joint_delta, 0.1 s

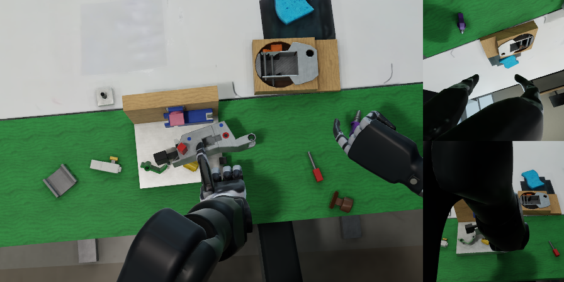R joints -75 -79 97 -18 -48 7 -21, 453 -240 179, 70 7 -72, 17 95 26, 54, tips 6 88 175, 8 158 188, -6 94 121, -25 98 124, -43 98 120. L joints -128 -1 -140 -14 55 -16 -10, 431 34 117, 94 26 -23, -23 -5 -97, 39, tips 4 111 164, 5 173 168, 14 113 108, 34 116 106, 51 119 104. Camera 306 23 1218, 13 -1 -99, -5 -100 0

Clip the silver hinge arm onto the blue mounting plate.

R500500500500500500500507i500499500l500500500 L503501497498502501499461t500500500i500500500
